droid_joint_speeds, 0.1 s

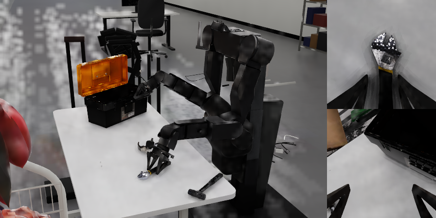R joints -8 -8 -10 -115 -6 -17 68, 445 -232 162, 79 -2 -61, -32 -87 -38, 99. L joints 21 -1 2 74 -2 25 -57, 527 298 14, 54 29 -79, 47 -88 -1, 47. Camera 980 1692 822, -32 -88 -34, -94 34 0

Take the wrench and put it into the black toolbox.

[0.00, 0.00, 0.00, 0.00, 0.00, 0.00, 0.00, 0.01, 0.01, -0.01, 0.01, -0.01, 0.01, -0.01, 0.00, 0.53]
